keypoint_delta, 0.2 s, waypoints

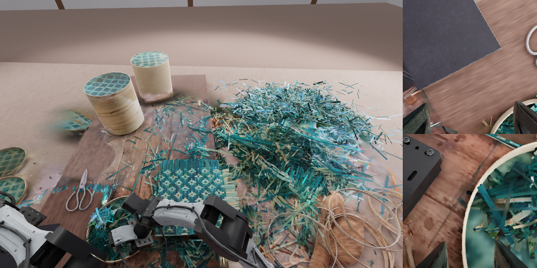R -263 783 196, -54 75 -38, -55 2 83, 38. L -563 654 207, -38 91 16, 39 0 92, 70. Camera 847, 0 71 70, 100 1 0

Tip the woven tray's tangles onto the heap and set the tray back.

R492509493506500497500501504 L501500499499499503499501503
